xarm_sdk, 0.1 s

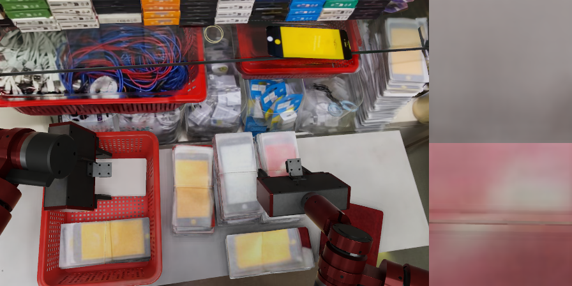R 510 -47 57, 53 0 -85, -1 -100 0, 78. L 547 328 33, 4 -35 -93, -100 6 -7, 78. Camera 367 208 781, 29 -15 -94, -12 -99 12
right.set_servo_cartesian([509.7, -46.6, 57.0, -179.7, -31.7, -0.7])
right.set_gripper_position(850)
left.set_servo_cartesian([546.6, 327.5, 33.0, -175.8, -20.5, -94.8])
left.set_gripper_position(850)

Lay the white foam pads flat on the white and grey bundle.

right.set_servo_cartesian([508.7, -46.2, 53.8, -179.7, -31.4, -0.6])
left.set_servo_cartesian([546.4, 327.5, 29.8, -175.8, -20.5, -94.7])
left.set_gripper_position(847)
